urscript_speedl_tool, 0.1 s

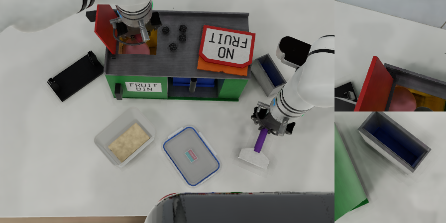R 219 747 217, 1 100 3, 91 0 -41, 15. L -57 632 386, -3 96 28, 96 -5 27, 29. Camera 791, 0 95 32, 100 0 0

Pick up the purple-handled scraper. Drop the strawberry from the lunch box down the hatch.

speedl(in_tool([-0.015, -0.071, -0.064, 0.61, 0.36, -0.03]), a=5) # right
rq_move(255) # right
speedl(in_tool([0.000, 0.000, 0.000, -0.01, 0.07, -0.02]), a=5) # left
rq_move(51) # left
